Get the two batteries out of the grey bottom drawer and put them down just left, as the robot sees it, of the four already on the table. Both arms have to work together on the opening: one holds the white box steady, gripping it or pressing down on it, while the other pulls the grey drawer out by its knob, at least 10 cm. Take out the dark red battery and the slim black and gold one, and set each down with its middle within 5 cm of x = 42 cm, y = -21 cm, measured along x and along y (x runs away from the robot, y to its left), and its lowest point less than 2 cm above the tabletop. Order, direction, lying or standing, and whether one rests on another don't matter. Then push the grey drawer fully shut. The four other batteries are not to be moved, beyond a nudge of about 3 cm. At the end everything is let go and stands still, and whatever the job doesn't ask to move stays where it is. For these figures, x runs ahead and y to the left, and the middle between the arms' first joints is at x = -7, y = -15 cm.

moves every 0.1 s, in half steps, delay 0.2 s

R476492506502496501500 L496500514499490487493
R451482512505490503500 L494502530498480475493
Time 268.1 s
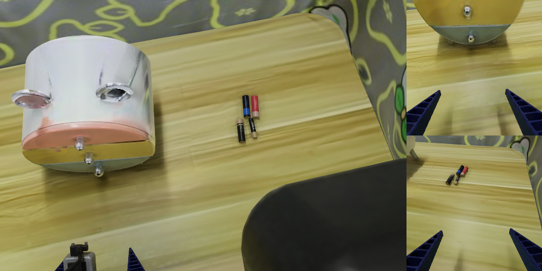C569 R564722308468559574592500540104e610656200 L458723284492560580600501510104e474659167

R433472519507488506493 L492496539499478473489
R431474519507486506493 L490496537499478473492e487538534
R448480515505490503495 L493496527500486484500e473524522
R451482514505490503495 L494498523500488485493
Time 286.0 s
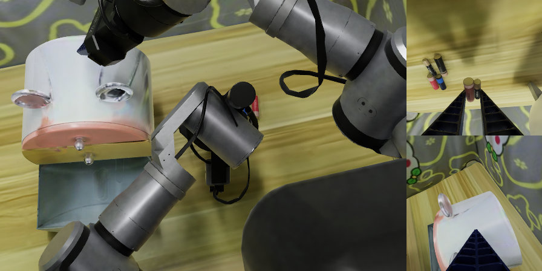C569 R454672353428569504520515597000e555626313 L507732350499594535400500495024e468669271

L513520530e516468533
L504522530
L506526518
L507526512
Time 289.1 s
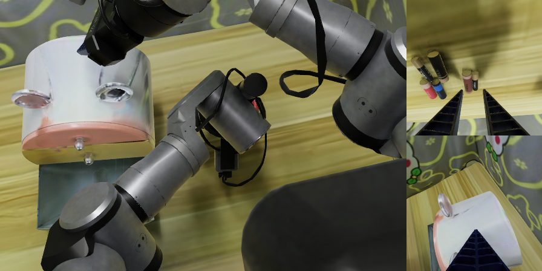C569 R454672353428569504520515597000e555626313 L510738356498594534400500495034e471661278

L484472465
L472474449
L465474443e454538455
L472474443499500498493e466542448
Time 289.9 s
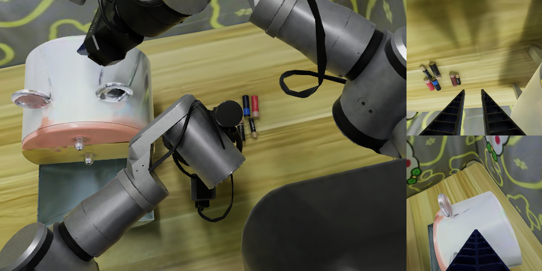C569 R454672353428569504520515597000e555626313 L498726337498594534400500495028e452669266

Re505490503 L466482441e483534440
Re505488503 L467488437496502499495
R501502502 L464488439498506501495
L464490439499508502500
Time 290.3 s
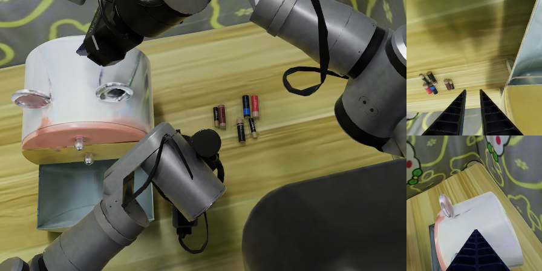C569 R454672353428569504520515597000e556625313 L491722325498594533400499497022e445673256

L465494437498508501493e467508444
L465496435497508503493e468506442
L465498437497508503500
R499512502 L463498438497510503495
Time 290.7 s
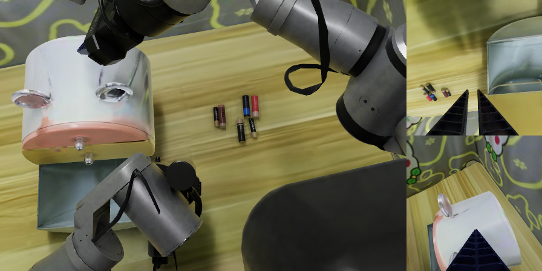C569 R454672352428569504520515597000e556625314 L484721312498595532400497503013e437673246

R499526502 L463500436497510503495
R499536502 L465500437497510503500
R499542502 L464510439497512503500
R499544502 L460518442497512503500
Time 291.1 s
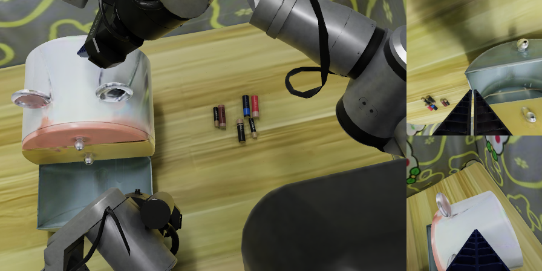C569 R453676353428569504520515597000e555627313 L476721299498595530401495510006e429670235

R500544500 L462520449497510503500
R500530500 L466536470497508503494
R501520502 L466556487497508503494
R501512502 L470552490497504503500
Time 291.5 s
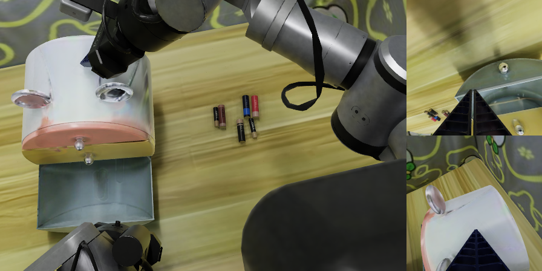C569 R453683353428569504520516597000e555630312 L469725291498596529402493519000e422665224

R502514501 L478538505
R500516500 L484530521498502501500
R502514501 L489518532
R502506501 L494504538
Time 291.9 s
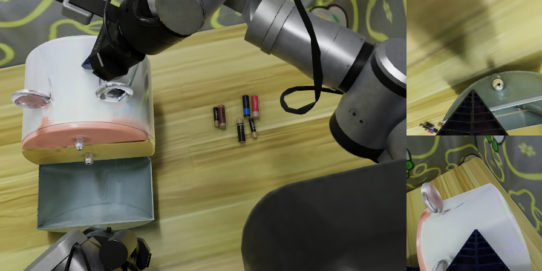C569 R453685353428569504520515597000e554631312 L464734292498596528403491521000e421664222

R502506501 L496498555510500501500
R502506501 L492498570520500501500
R502506501e503490503 L494498554516500502500
R502506501e503490503 L494500552516500502500e519520499
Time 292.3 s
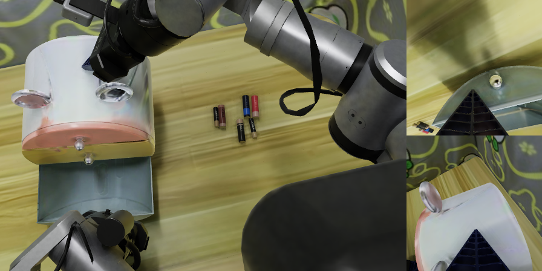C569 R453685353428569504520515597000e554631312 L463735302497594534403490521000e423666225

R508506502 L495500567522500502500e525524498
R506506502 L493500556518498501500
R504506499 L491500556516498502500
R502504501 L492498570522498502500
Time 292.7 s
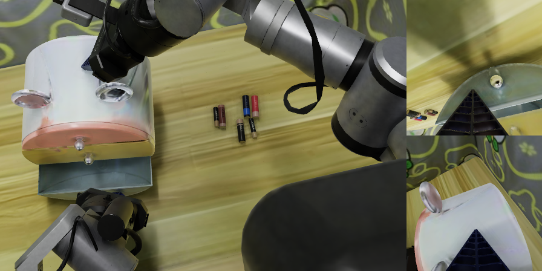C569 R453685353428569504520515597000e554630312 L462734314496589546403486520000e426669226

R502504501 L493498558518500501500
R502504501 L495502534510500501500
R502504499 L497500528508500502500e516514502
R502504499 L499500520e515512504
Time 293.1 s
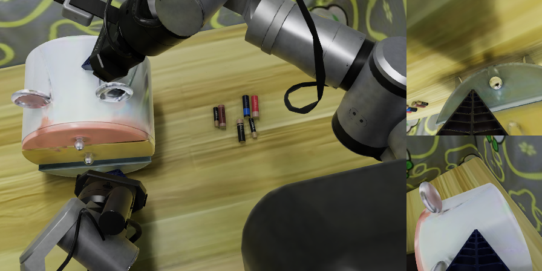C569 R453685353427569504520516597000e554630312 L461734324495583556403483518000e428671227

R502504499 L496500514
R502478499 L498476493
R502452499 L500452475
R496420501502498501514 L501450463500500500520
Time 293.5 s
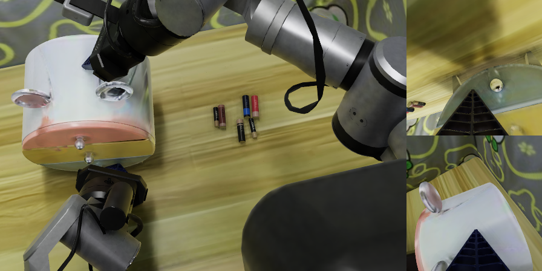C569 R454685353429570504521516597000e555628313 L461733326495582557403482517000e429672227

R490404497503498503512 L504456462500500500520
R492414500501500504527 L504460468501500498534e497496472
R494428498501500504519 L504464470501500498522e499498473
R494458498501500502510 L500480484500498500512
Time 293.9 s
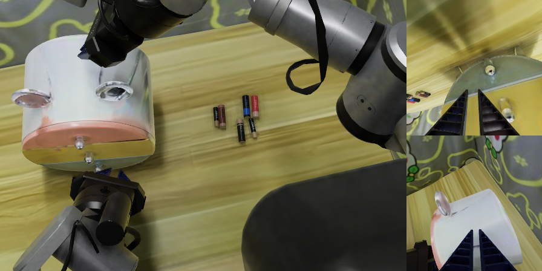C569 R454670353429570504520515597019e555623313 L462724319495582557403482518028e426670223

R492478498 L500494494
R493490496
R493490496
R495488497
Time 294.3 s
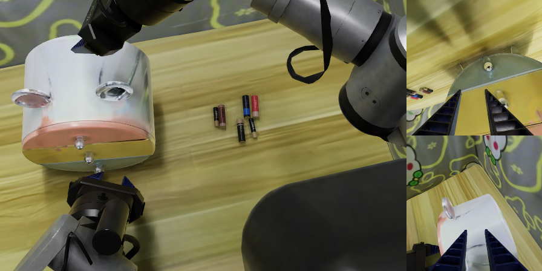C569 R454666353429570504521515597029e555620314 L462721317494582557403482517040e426670221

R493490496
R496492499
R498496499
hold
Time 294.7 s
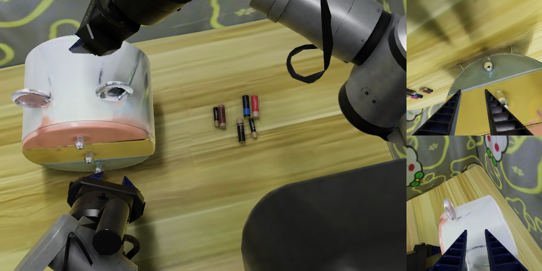C569 R453666353428570504520515597029e555619314 L462721317494582557403482517040e427670221

hold
hold
hold
hold
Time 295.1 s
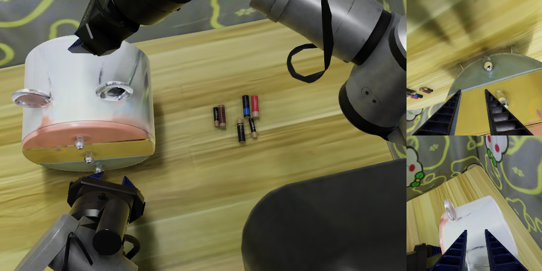C569 R453665353428569504520515597029e555619314 L462721317494582557403482517040e427670221

hold
hold
hold
hold
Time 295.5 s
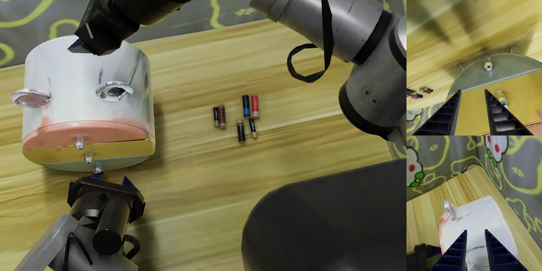C569 R453665353428569504520515597029e555619314 L462721317494582557403482517040e427670221

hold
hold
hold
hold
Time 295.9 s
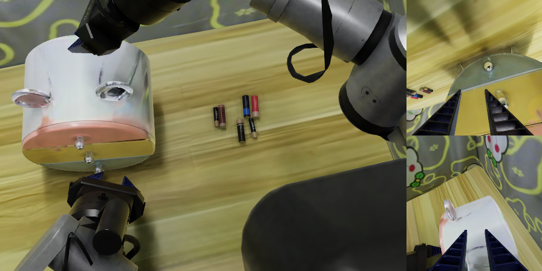C569 R453665353428569504520515597029e555619314 L462721317494582557403482517040e427670221

hold
hold
hold
hold
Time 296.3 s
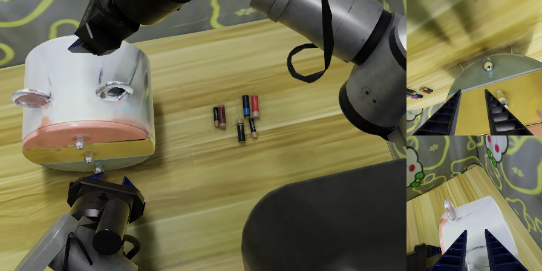C569 R453665353428569504520515597029e555619314 L462721317494582557403482517040e427670221

done
